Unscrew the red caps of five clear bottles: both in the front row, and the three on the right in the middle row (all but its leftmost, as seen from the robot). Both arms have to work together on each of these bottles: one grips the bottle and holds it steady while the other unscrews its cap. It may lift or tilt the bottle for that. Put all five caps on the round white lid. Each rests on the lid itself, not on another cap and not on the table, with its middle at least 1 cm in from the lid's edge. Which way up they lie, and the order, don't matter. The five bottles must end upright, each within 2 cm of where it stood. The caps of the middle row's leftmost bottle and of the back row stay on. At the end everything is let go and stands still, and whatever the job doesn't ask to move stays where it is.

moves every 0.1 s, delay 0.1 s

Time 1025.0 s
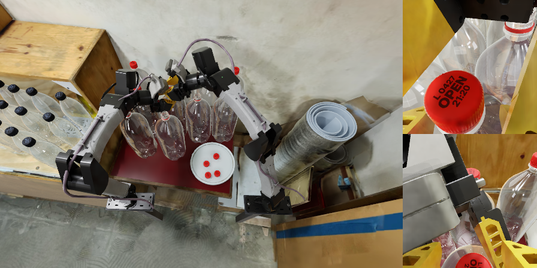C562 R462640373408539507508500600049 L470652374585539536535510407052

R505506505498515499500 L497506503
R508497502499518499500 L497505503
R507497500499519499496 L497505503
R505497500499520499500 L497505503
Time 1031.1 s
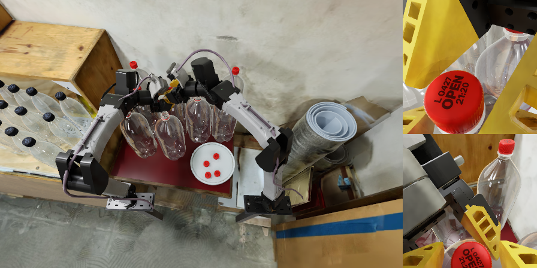C562 R464642373414541532536501593043 L470652374585539536535510407052

R500499500500500501488 L497505503
R499499502501498501488 L497505503
R499500504501496501488 L497505503
R499499503501490501490 L497505503
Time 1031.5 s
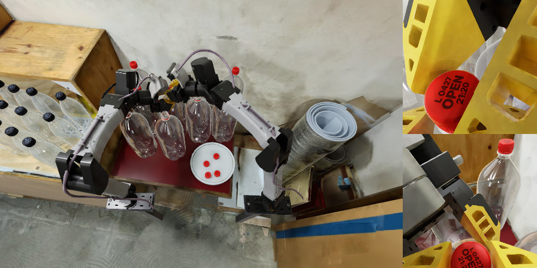C562 R464642374415541532536501593030 L470652374585539536535510407052

R497499501501485501494 L497505503
R496500499501480501494 L497505503
R496500499502479502494 L497505503
R496500500502480502504 L497505503
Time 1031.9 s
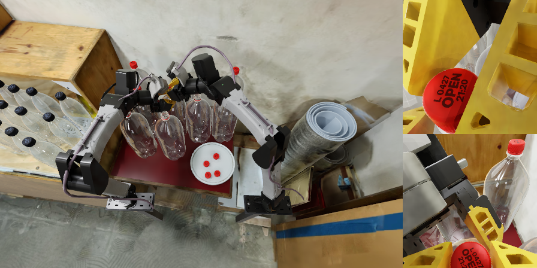C562 R464642373412542522526502597030 L470652374585539536535510407052

R497501500502482503500 L497505503
R497502501502486503500 L497505503
R498503501501489502500 L497505503
R498503502500493502500 L497505503
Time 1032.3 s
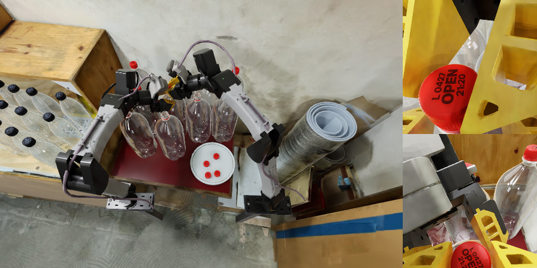C562 R463641373410541511512501599030 L470652374585539536535510407052

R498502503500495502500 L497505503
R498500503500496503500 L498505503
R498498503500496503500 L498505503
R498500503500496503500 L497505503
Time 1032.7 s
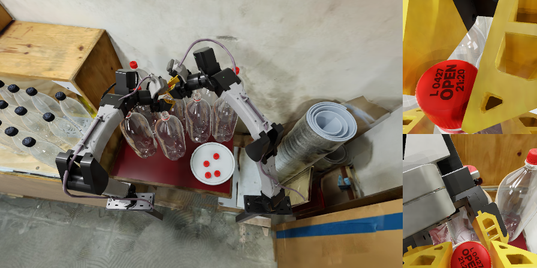C562 R463640373409540509510501600030 L469652374585539536535510407052

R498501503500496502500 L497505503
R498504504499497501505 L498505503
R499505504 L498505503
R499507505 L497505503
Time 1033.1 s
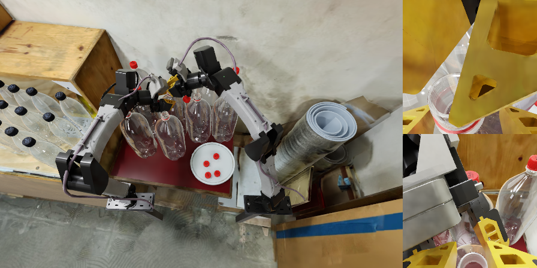C562 R463638372408539508508500600022 L469652374585539536535510407052

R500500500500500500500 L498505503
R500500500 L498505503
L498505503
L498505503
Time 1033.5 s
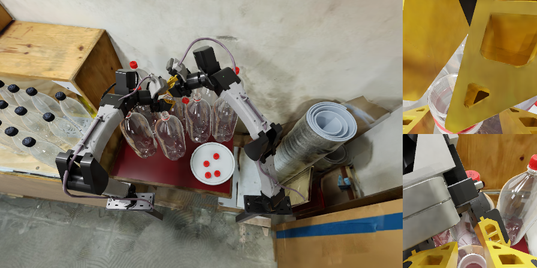C562 R463639373408539507508501600021 L469652374585539536535510407052

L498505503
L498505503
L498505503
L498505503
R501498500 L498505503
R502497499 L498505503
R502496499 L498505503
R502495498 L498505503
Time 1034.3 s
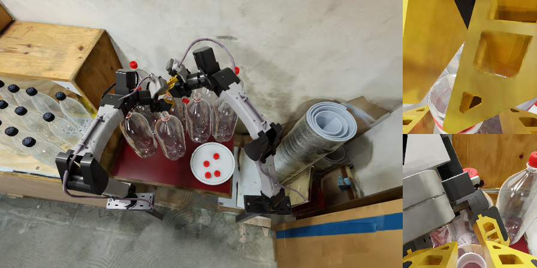C562 R463640373408539507508501600021 L469652374585539536535510407052

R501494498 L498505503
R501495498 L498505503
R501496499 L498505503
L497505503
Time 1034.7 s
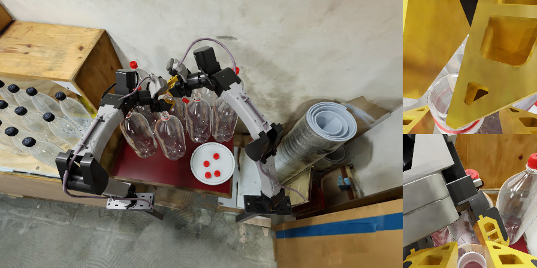C562 R463639373408539508508500600021 L469652374585539536535510407052

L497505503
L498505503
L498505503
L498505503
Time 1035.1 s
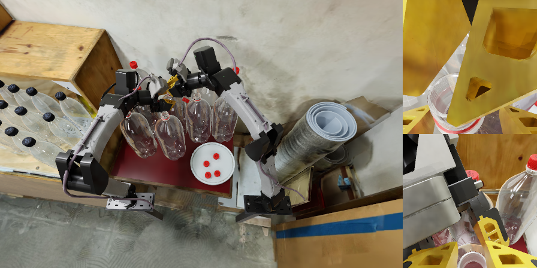C562 R463639373408539508508500600021 L469652374585539536535510407052

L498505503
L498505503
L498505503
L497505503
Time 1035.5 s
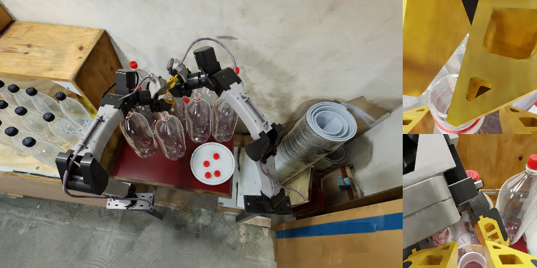C562 R463639373408539508508500600021 L469652374585539536535510407052

L498505503
R502498500500500500514 L498505503
R504496500 L498505503
R509490500500502500500 L498505503
R514486501500503500494 L498505503
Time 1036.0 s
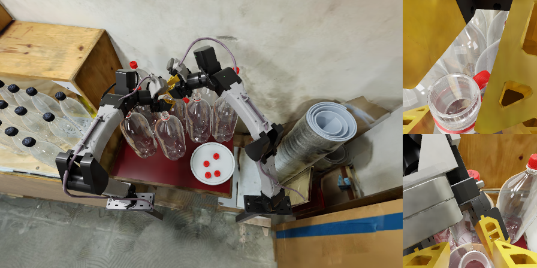C562 R463638372408539507508501600034 L469652374585539536535510407052

R523484500500508500500 L498505503
R529481500501513500504 L498505503
R534483494500518498508 L498505503
R534491492499522496506 L498505503
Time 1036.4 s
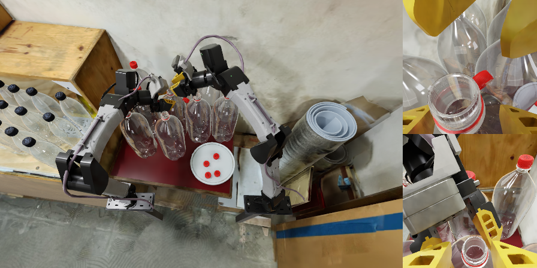C562 R470633371409539514516500599033 L469652374585539536535510407052

R535503494497525495506 L498505503
R536511498495528494505 L498505503
R536517499494528494506 L498505503
R535518498495528495500 L497505503
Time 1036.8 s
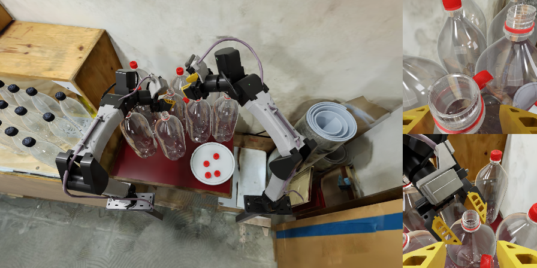C562 R483629367416542535538499592041 L469652374585539536535510407052

R534519497495527495506 L498505503
R533518497496526495500 L498505503
R525517499496520496500 L498505503
R517517501497515497500 L497505503
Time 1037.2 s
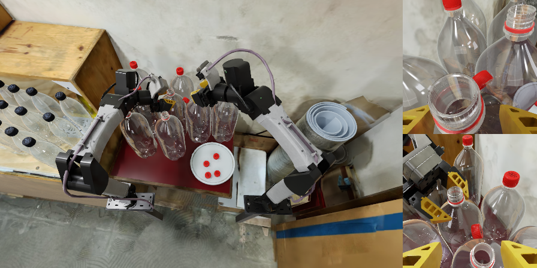C562 R493630363428546553559500581047 L469652374585539536535510407052

R509517503497510497500 L498505503
R503517503497506497500 L498505503
R500515503498503498500 L497505503
R499514502498502498500 L498505503
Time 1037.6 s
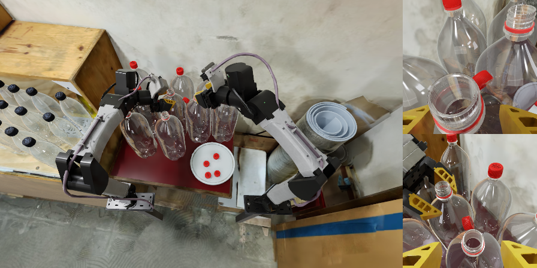C562 R497631363434547559566500575047 L469652374585539536535510407052

R499514502498501498500 L498505503
R499512502 L498505503
R498510501 L498505503
R498506501 L498505503
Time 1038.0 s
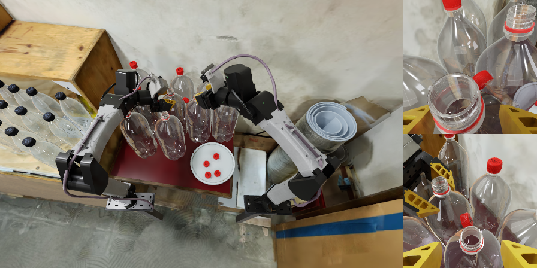C562 R497633363435548559567500574047 L469652374585539536535510407052

R499504501 L497505503
R499503501 L498505503
R499502501 L498505503
L497505503
